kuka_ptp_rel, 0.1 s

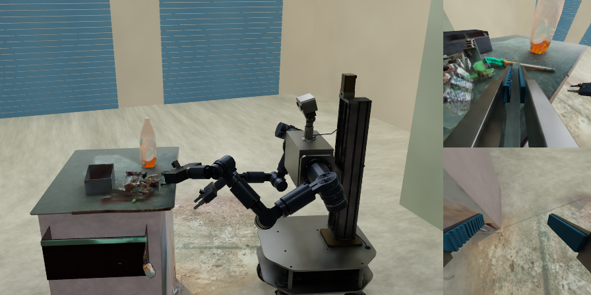R joints 112 -91 74 77 -10 -52 -157, 640 -417 -450, 75 0 -66, -4 -100 -4, 92. L joints -155 -74 123 -79 -57 55 8, 782 240 49, 70 -65 -28, -68 -73 -1, 9. Torso joints 227. Base. Camera 665 2030 820, -7 -94 -34, -100 8 0

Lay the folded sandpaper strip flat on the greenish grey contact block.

L: PTP_REL {A1 0.00, A2 -1.11, A3 -1.82, A4 1.12, A5 -0.28, A6 0.77, A7 2.40}
L: GRIP(0.0)
